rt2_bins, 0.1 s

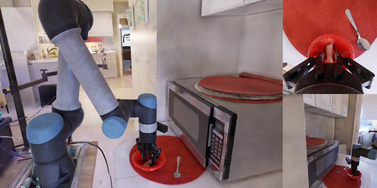R 377 46 36, 0 0 -100, 56 -83 0, 42. Camera 258 -603 552, 14 94 -30, 99 -15 -2

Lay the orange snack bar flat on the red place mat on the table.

0 128 128 128 128 128 128 130
